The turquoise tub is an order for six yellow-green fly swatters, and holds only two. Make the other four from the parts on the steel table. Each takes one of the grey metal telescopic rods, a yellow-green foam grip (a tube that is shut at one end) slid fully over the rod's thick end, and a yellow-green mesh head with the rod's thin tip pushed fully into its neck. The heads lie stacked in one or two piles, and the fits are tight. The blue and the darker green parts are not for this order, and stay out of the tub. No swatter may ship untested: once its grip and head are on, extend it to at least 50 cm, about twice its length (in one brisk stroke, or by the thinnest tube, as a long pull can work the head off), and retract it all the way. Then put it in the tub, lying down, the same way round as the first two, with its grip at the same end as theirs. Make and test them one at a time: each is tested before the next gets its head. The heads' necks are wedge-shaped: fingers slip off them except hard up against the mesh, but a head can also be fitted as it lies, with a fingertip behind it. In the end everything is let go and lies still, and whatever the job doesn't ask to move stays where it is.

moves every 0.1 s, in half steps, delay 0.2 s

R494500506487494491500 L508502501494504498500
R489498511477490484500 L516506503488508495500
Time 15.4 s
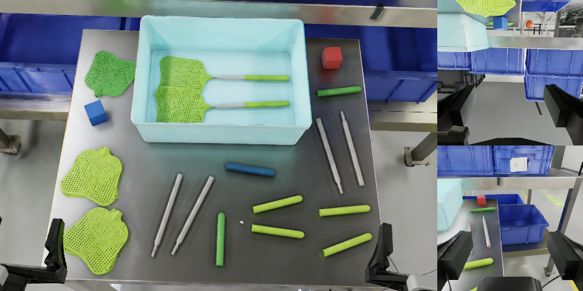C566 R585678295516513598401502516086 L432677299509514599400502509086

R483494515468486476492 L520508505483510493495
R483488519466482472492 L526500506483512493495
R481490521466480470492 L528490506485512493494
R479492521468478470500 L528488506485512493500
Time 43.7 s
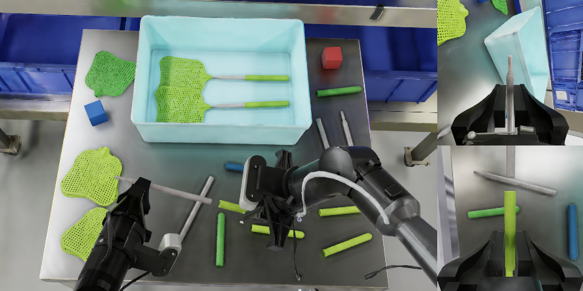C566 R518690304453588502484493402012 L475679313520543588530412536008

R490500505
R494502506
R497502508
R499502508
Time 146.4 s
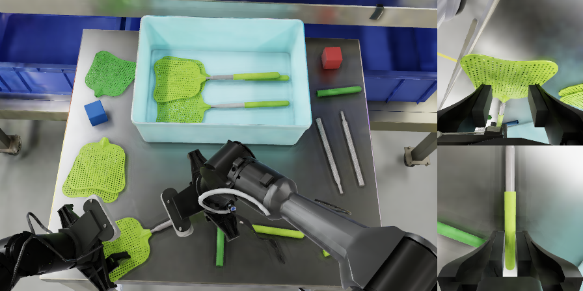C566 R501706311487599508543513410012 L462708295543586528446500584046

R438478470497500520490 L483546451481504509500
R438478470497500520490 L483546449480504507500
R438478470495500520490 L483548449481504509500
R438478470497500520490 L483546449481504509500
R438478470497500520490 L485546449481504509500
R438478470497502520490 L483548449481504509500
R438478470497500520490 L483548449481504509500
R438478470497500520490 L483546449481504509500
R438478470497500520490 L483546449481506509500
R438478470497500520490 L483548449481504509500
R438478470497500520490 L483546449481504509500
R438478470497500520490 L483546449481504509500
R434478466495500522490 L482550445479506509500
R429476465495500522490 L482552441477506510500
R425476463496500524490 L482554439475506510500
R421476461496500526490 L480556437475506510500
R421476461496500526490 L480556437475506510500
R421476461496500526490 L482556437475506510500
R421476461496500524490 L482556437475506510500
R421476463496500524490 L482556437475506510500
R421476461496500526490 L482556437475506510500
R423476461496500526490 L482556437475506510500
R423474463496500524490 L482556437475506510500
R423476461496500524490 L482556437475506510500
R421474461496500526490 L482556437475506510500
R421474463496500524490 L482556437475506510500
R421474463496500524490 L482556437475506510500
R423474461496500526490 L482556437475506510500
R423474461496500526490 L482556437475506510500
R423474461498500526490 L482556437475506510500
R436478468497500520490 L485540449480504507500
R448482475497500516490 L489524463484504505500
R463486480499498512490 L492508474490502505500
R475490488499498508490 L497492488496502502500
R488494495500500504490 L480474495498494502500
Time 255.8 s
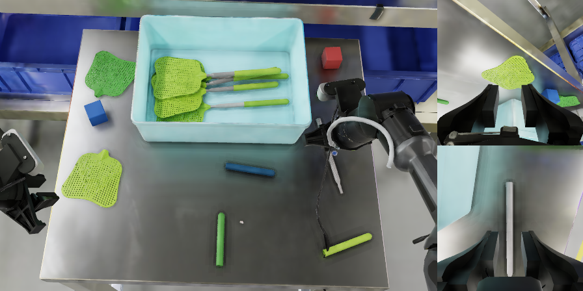C566 R562701343495597526402500482025 L434692314537588530437499578028

R500526498
R500532500
R500530504
R500526506
R500522506
R500520504
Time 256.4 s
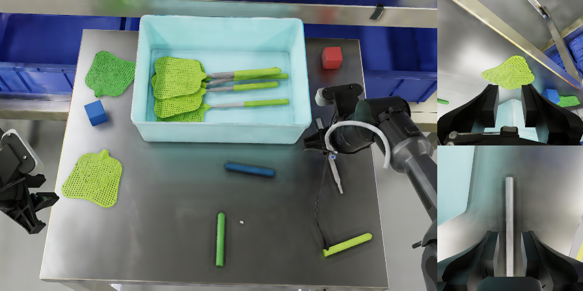C566 R562705342496597524402500482025 L434692314537588530437499578028

R498520504
R498520504
R498516504
R500512504
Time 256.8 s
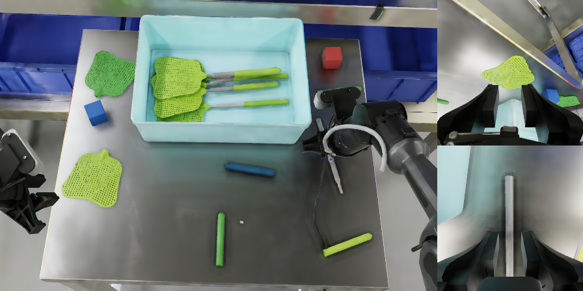C566 R562708342496597524402500482025 L434692314537588530437499578028

R498506504
R498504502
R500504502
R500504502
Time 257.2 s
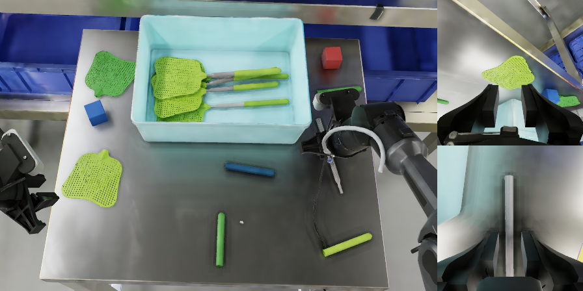C566 R562709342496597524402500482025 L434692314537588530437499578028

R500504502
R500504500
R500504498
R500504498
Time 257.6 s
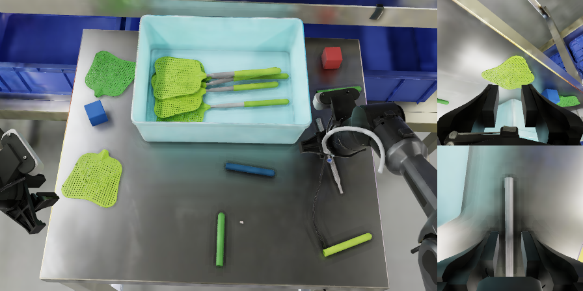C566 R562709343495597526402500482025 L434692314537588530437499578028

R500504498
R500504498498500500474
R500504498498500500474
R502504498498500500487
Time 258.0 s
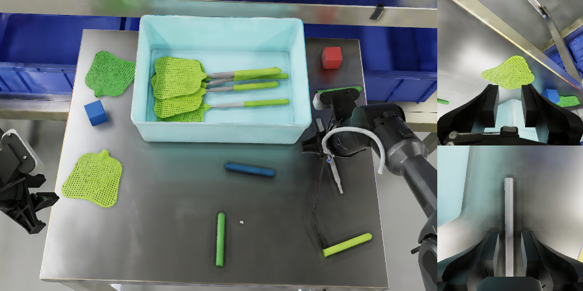C566 R562709343495596526402500482013 L434692314537588530437499578028

R502504498498500500492
R502504496498500500492
R502504498498500500492
R502504498
R502504498
R502504498
R502504498
R502504498
hold
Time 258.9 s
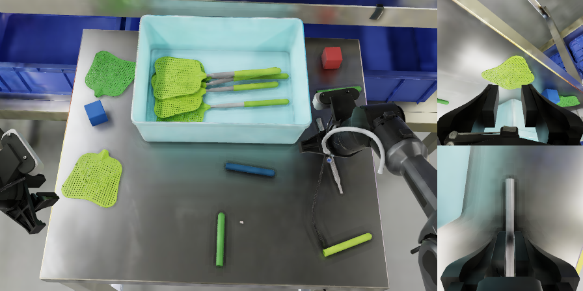C566 R562709343495596526402500482008 L434692314537588530437499578028

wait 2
R501482482
R500462466
R498452440
R495444424
R491438422
R490450447506500502492
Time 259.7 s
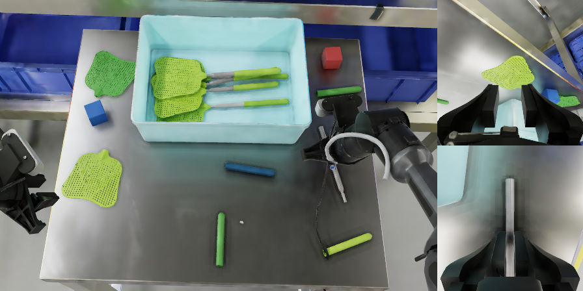C566 R562707337495597523402500482008 L434692314537588530437499578028

R473448458509504509492
R453444463513508517492
R439438462514510523492
R427436465516512531492
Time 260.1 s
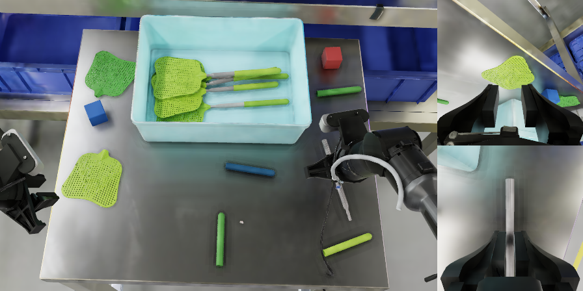C566 R561701327494597525402498482008 L434692314537588530437499578028

R422436471516512535492
R429442481514512533492
R427440485516514535492 L526496496493498492500
R425436485519516539492 L553490490489494485500
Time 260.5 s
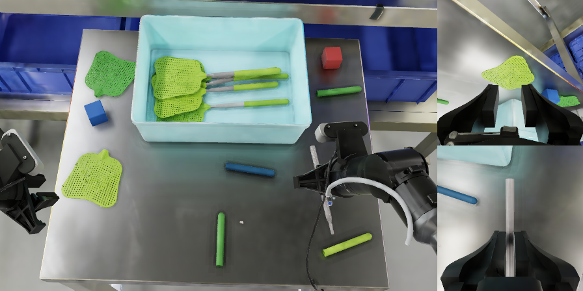C566 R551693320482594530402486486008 L434692314537588530437499578028

R439444490516514533492 L553490490489494485500
R448452504518518531492 L567484489487492481500
R457458517520522527492 L581482484482492475500
R459460523522524527492 L591480482480492473500
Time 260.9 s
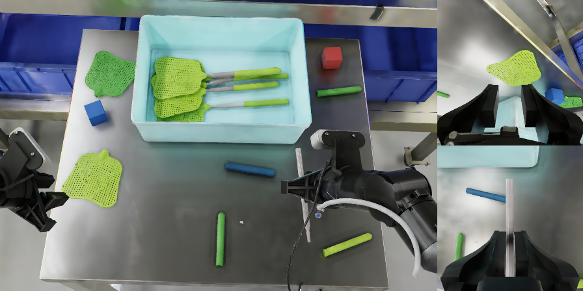C566 R542687315470588536405471491008 L439692314540587529434505575028

R466464534526526524492 L593478482480490471500
R473468542527528520492 L595476484480490471500
R477470548529528518492 L593476484480490471500
R471468550529526520492 L595476484478490469500
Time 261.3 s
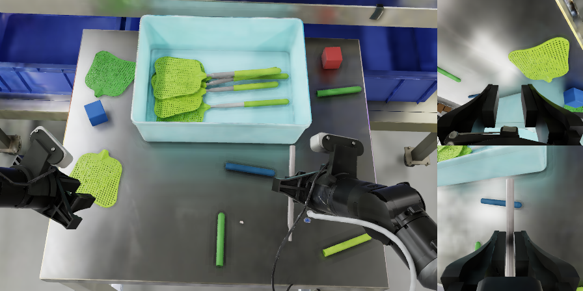C566 R537686316467582546407462501008 L452690312549584523431520570028

R465466552532522522492 L595476484478490469500
R461466553532518524492 L593478488480490471500
R443466540530508528492 L593478488480490471500
R426462525526500534492 L596480490480488471500
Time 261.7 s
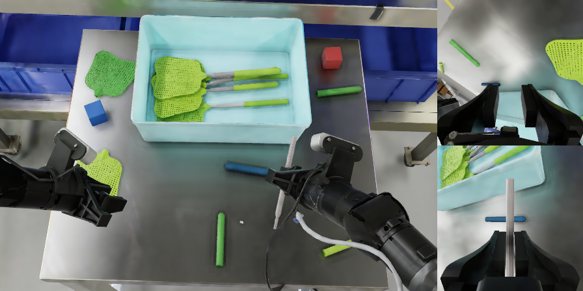C566 R536686321470575558411456510008 L466686308560578517432538562028

R415458516525492536492 L592480490478488471500
R408458502521486539492 L591480488478488471500
R409460494517484537492 L587482486478488473500
R415460490514484535492 L579484487482490475500
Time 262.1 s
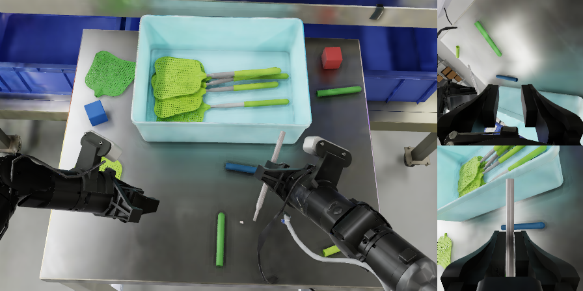C566 R527686323461565565419443509008 L481683307570570514435555552028

R425460491512486531492 L565486488485492479500
R435460492510486529492 L553488488487494481500
R443460492508486526492 L545490491489496485500
R447460492508486524492 L539490489489498487500
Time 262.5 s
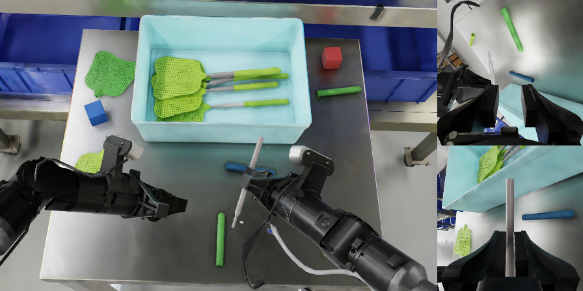C566 R519686320452560564424435505008 L491682306576564513438564545028

R449462491507484522492 L533490490491498489500
R451464489507484520492 L529490490493498490500
R453466489505486518492 L527490490493500490500
R455468489505486518492 L525492490493500490500
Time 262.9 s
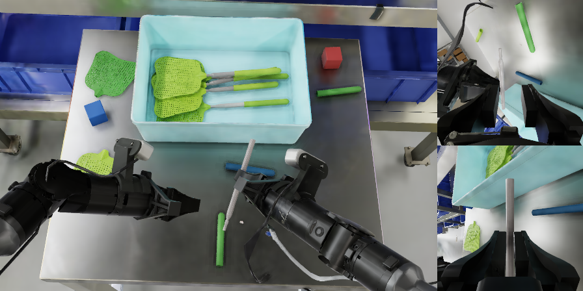C566 R515685319446557562429430503008 L496681305579560513440569540028

R455470487505486518492 L525492488493500490500
R459468489505488516492 L521492489495500492500
R465468492505490514492 L515492489496502494500
R470468496505492512492 L511492491498504496500
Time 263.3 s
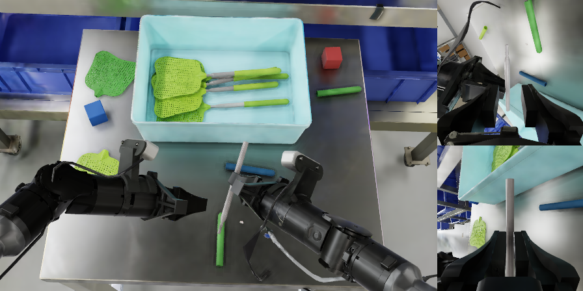C566 R513685317443555561431428502008 L499681305580558513442572538028

R472468498507492512492 L509492491498504496500
R472468498507492512492 L509492489498504496500
R472468498507492510492 L509492489498504496500
R476472500507492510492 L509492491
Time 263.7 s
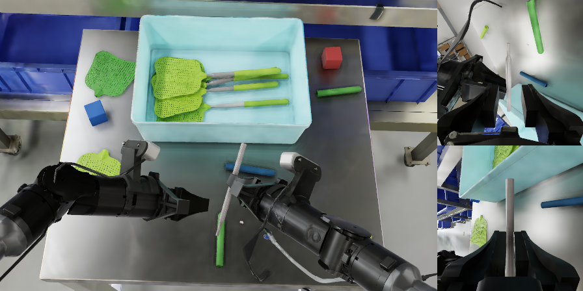C566 R512685317442555560432427501008 L499681305580558513442572537028

R482476501505496508492 L508492493
R490484501504498504492 L506494494
R496492502 L504494496
L502496498
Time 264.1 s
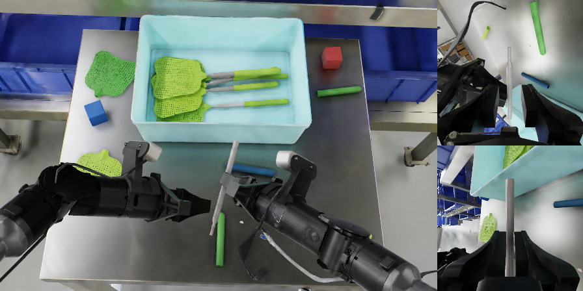C566 R509682316438551559435424497008 L500680304581557512443573537028

hold
hold
hold
hold
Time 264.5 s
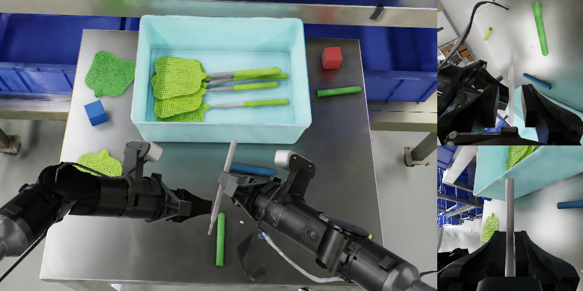C566 R509681317438551560435424497008 L500680304581557511443573537028

hold
hold
L508508501
L516516501502500500500
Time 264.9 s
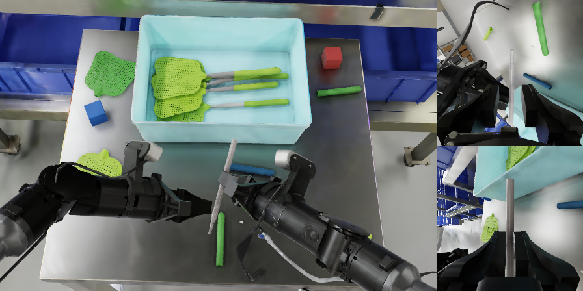C566 R509681317438551560435424497008 L500680304581557511443573537028

L518518501
L516518505
L512518505
L510520505
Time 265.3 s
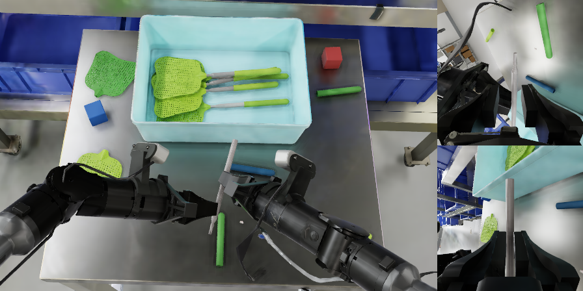C566 R509681317438551560435424497008 L504681304582556510445574538028

L504516504
L504516504
L506516504
L508516501
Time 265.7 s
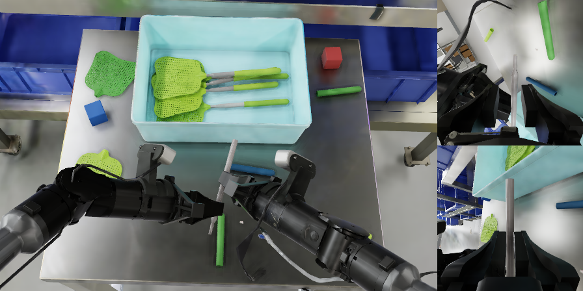C566 R509681317438551560435424497008 L506683304582556511444574537028

L504512502504498502472
L500508502504500502472
L496506500504500502486
L500500496502502500492
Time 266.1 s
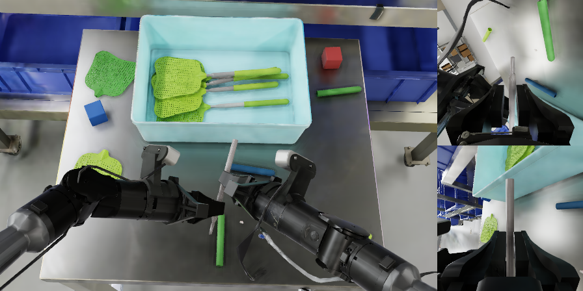C566 R509681317438551560434425497008 L507685305582557512444574537012

L500500496502502500492
L500500496502502500492
hold
hold
hold
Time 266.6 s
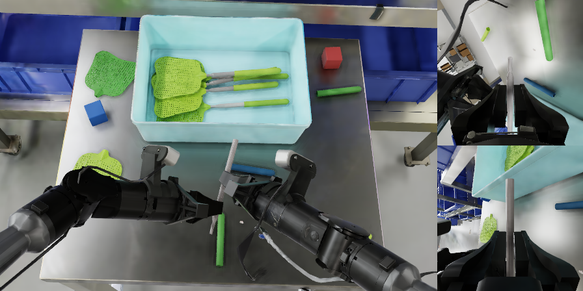C566 R509681317439551560434425497008 L507685305582557512443574537008

hold
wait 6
R498500498500498502514
R498500498500498502505
hold
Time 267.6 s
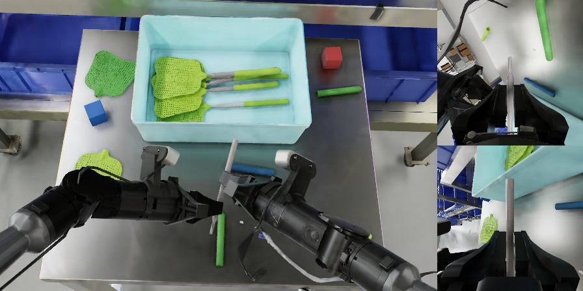C566 R509681317439551560434425497009 L507685305582556512444574538008

R504504502
hold
hold
hold
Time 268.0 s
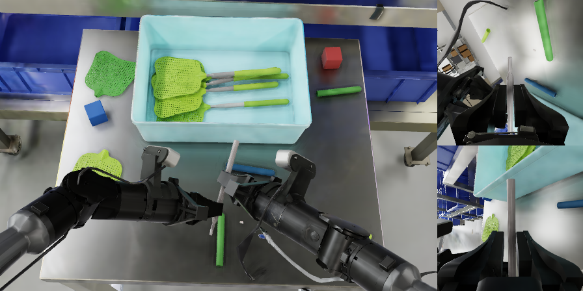C566 R509681317437550560435424497013 L507685304582556512444573539008

R502502500500502498513
R502502500498502498513
R502502500500500498507
hold
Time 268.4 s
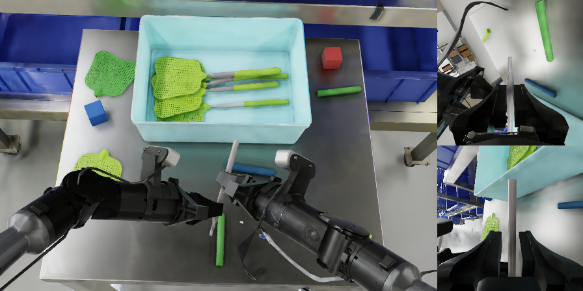C566 R509681317437550560436424496025 L507685304582556512444574538008

hold
hold
R522492493504504496500
R541484485507506491500
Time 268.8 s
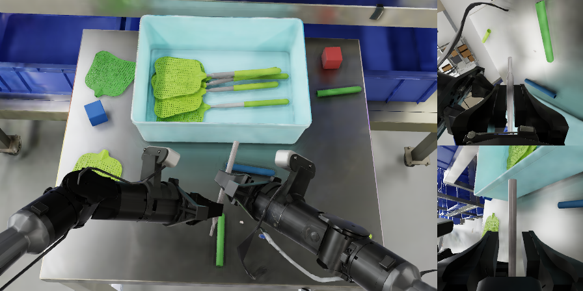C566 R509681316437550559436424497025 L507685304582556511444574538008

R560494498512508477500
R567508516516506465500
R572524527517504455500 L490498505513504509493
R574528533517502451500 L482498507523510520493
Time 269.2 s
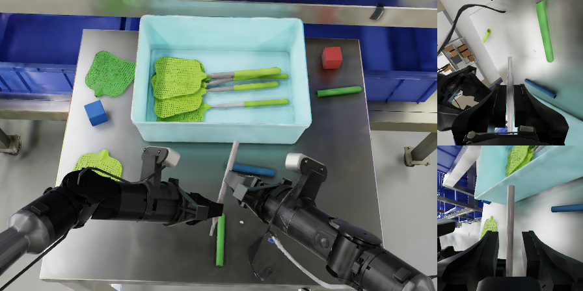C566 R514679316441551563432427495025 L507685304582556511444574538008

R576530531515500449500 L479494509532514528493
R576530529512498447500 L477492514538514530493
R578530525508496445500 L475492518540512529493
R578532523502496448500 L473494522540512529493
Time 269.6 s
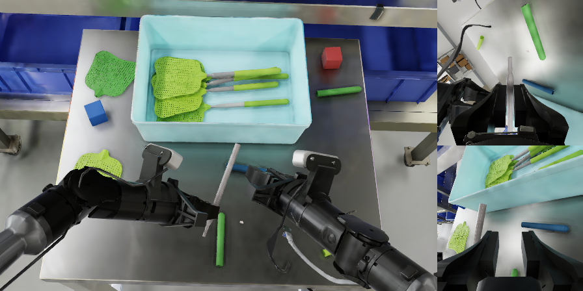C566 R524682320454557568416447488025 L504685303576563511440563549008

R577534517498494448500 L474492524542510529493
R573536511496492448500 L476490530544510529493
R571536505495490450500 L476486534544510529493
R568536503493488450500 L476484538546510529493
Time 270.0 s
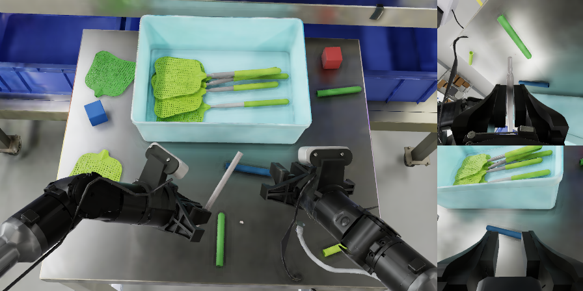C566 R537686324470566569405475483025 L500686302565575514438541568008

R566536500491484451500 L479482540548510527493
R566538496489482453500 L480482537548510525493
R563536490485480455500 L483478539550512525493
R563536486483480455500 L485474541552512523493
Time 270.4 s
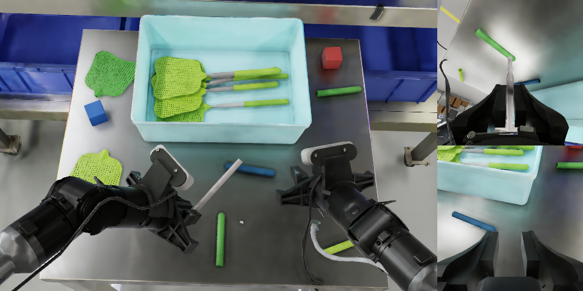C566 R547690324482574565403499475025 L495686303552583522441516579008

R559536480479478457500 L487472541552514523493
R559538476477476459500 L489472541552516521493
R554538470475474462500 L491472539552516521493
R552536466473472464500 L490474537552518521493
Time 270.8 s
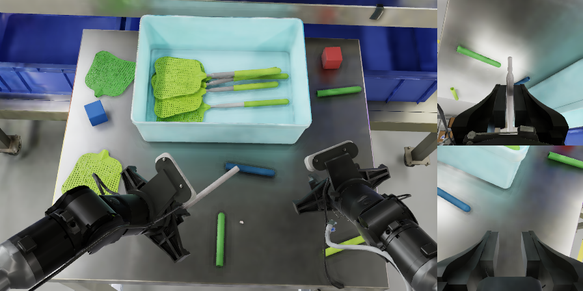C566 R554694323491580559408516464025 L491686304541585532447494584008

R548536463472470468500 L490476535550520523493
R545536461470468470500 L492478533550522525493
R539534457468466474500 L494476530550524525493
R535534454466466476500 L496476528550526525493
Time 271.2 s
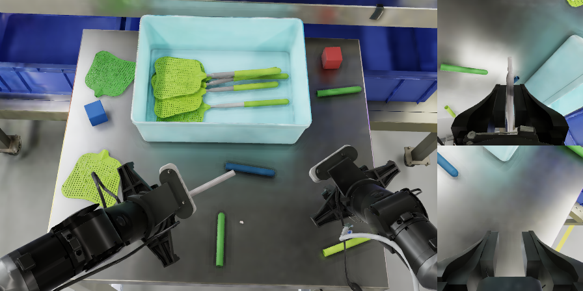C566 R562697318497588548422528444025 L486684306530583547458467585008

R531532450467464480500 L498476528548526525493
R529532448467462482500 L498476526548528525493
R524530446465460486500 L498478524548528525493
R520528443465460488500 L498478524548528527493
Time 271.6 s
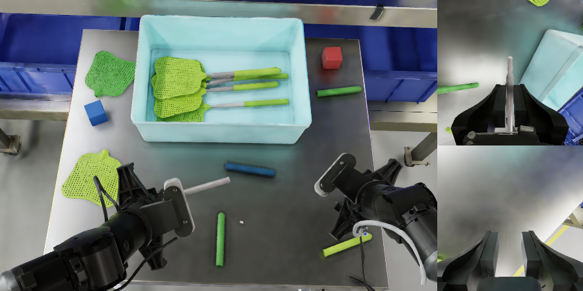C566 R567700314499593536438528426025 L482683308522577560473446580008

R514526441465458492505 L498478524548528529493
R510524439466458496505 L497476522546530531493
R506522439466456500500 L497476522546530531493
R502520438464456502500 L495476520546530533493
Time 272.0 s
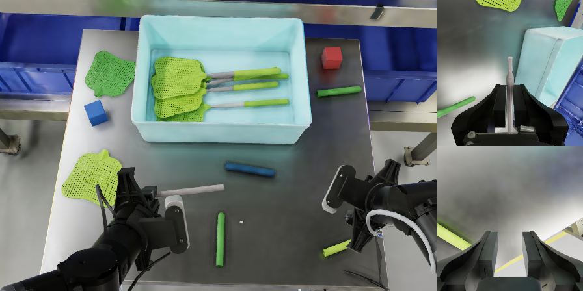C566 R569701309497597526460522411030 L478682310518568571491429570008

R496518436466456506500 L493478520548528533493
R494516434466456508500 L495476520548528535493
R492516444472470508500 L501478518538522526493
R490514445473472510500 L503476518536522524493
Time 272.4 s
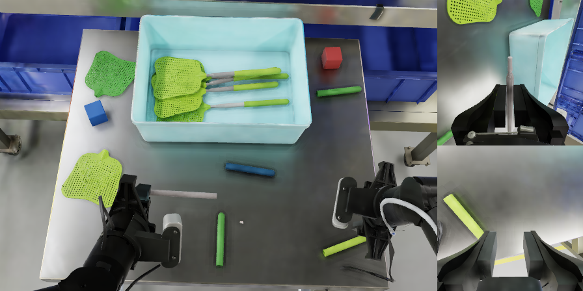C566 R570701305492598517480515403030 L476682311517559579508419558008

R488512445473476512500 L503476516534520522493
R486510445473472512500 L501476516536520524493
R484510445473472514500 L505476514529516518493
R482508443473472516500 L509478513523512512493
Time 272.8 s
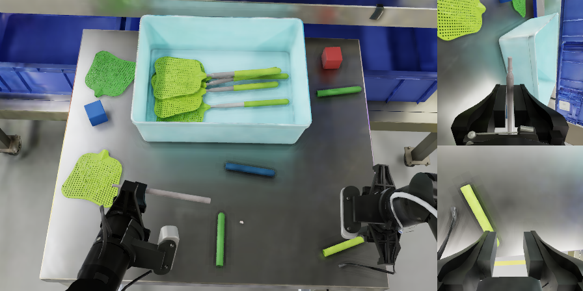C566 R570701303487598512496511401030 L474681312517551584521415548008

R480508443473472516500 L511478511519510509493
R480508447475480514500 L511480511517510507493
R483510451477488512500 L511480511517508507493
R485512455477496510500 L511480511517508507493
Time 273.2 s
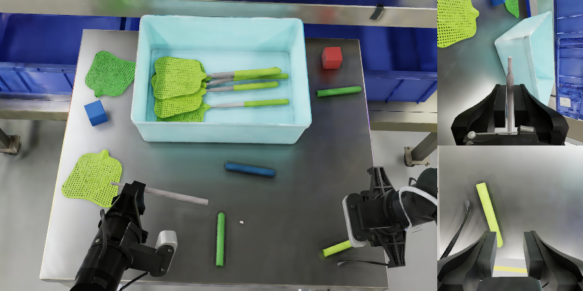C566 R569700300482598507513509401030 L473681312518548586525413543008

R487512455477498510500 L511482509515508507493
R487512455476500508500 L509486507511508507493
R485512455476500508500 L508492505508506505493
R487510461478500507500 L504496504504504504493
